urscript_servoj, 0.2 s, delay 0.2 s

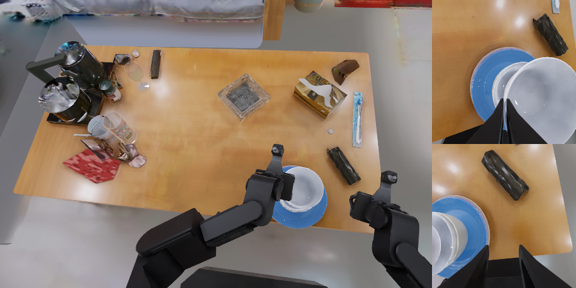R joints -27 39 42 -108 -51 -55 67, 553 -242 142, 44 9 -89, -17 -97 -19, 35. L joints 42 -9 -59 92 48 51 -71, 587 -28 158, 35 -33 -88, -20 -94 27, 3. Torso joints 194. Base. Camera 385 51 932, 36 15 -92, 12 -99 -11
servoj([-0.4652, 0.6782, 0.7350, -1.8835, -0.8965, -0.9649, 1.1697]) # right
rq_move(166) # right
servoj([0.7348, -0.1652, -1.0279, 1.6015, 0.8343, 0.8980, -1.2309]) # left
rq_move(247) # left
set_torso([0.194])
set_base([0.000, 0.000, 0.0000])

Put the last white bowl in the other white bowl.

rq_move(164) # right
servoj([0.6843, -0.1719, -0.9765, 1.5872, 0.8847, 0.8116, -1.1346]) # left
rq_move(255) # left
set_base([0.000, 0.000, 0.0002])
